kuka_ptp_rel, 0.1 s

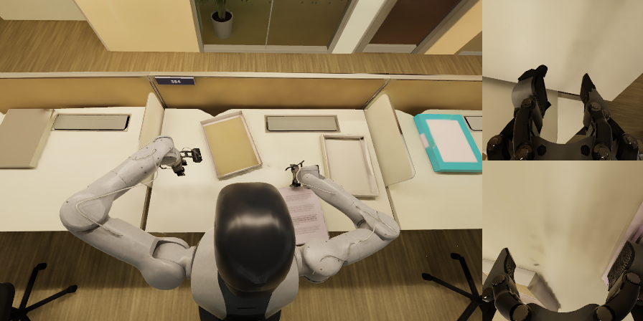R joints -13 -18 1 -114 123 40 -51, 409 -299 31, 33 4 -94, -94 -11 -33, 120. L joints 122 41 -120 -104 -9 -36 -59, 391 305 179, 0 0 -100, -95 -31 0, 40. Camera 80 18 1106, 37 -1 -93, -1 -100 1

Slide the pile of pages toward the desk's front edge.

R: PTP_REL {A1 -0.14, A2 0.75, A3 -0.11, A4 -0.99, A5 -0.08, A6 -0.35, A7 -0.07}
R: GRIP(120.6)
L: GRIP(40.1)
